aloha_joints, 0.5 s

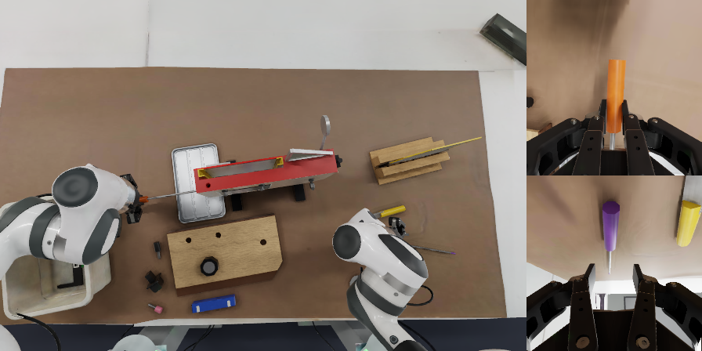R joints 35 -4 -13 -147 -42 110 -31, 361 -411 70, -9 -71 -69, 99 -13 0, 47. L joints -7 0 -5 -135 8 134 -116, 489 356 70, -2 10 -99, 98 22 0, 19. Camera 451 16 885, 13 -3 -99, -1 -100 3
[-0.125, -0.005, -0.083, -2.359, 0.140, 2.337, -2.032, 0.21, 0.611, -0.063, -0.232, -2.561, -0.738, 1.923, -0.545, 0.54]

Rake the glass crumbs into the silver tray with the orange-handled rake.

[-0.138, -0.020, -0.095, -2.369, 0.148, 2.326, -2.062, 0.00, 0.611, -0.063, -0.232, -2.561, -0.738, 1.923, -0.545, 0.54]
